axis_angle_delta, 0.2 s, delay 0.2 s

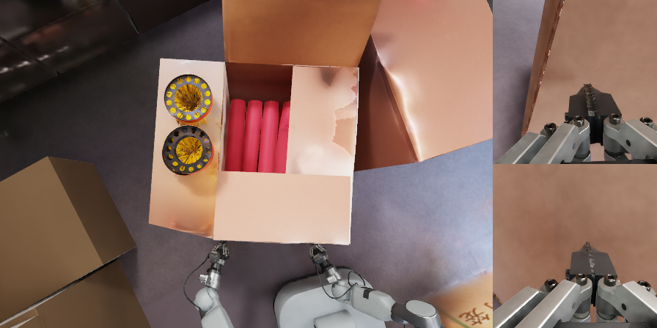R 406 26 382, 92 23 -31, 33 -89 32, 0. L 520 416 461, 77 -45 -46, -30 -88 37, 0. Camera 723 268 1794, 8 -2 -100, -24 -97 0

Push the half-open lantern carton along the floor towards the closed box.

right position: 1.5 -0.3 0.2; rotation: -0.80 0.19 -0.57 0.6
left position: 1.6 -0.2 0.3; rotation: 0.12 0.38 0.92 2.8
